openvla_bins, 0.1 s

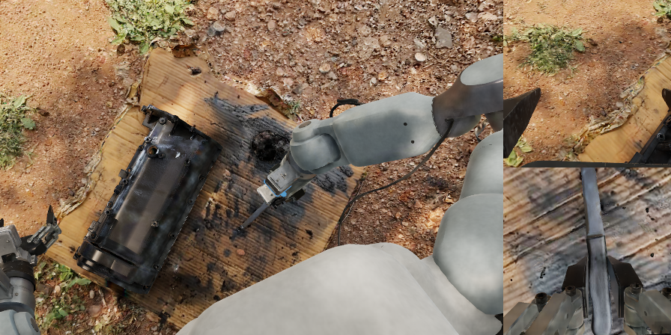R 57 71 1296, -22 37 90, -63 -76 16, 18. L -462 92 1108, -19 -66 72, 96 -27 1, 101. Camera 1341, 0 -18 -98

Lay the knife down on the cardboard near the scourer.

128 128 128 128 128 128 0 128 128 128 128 128 128 255
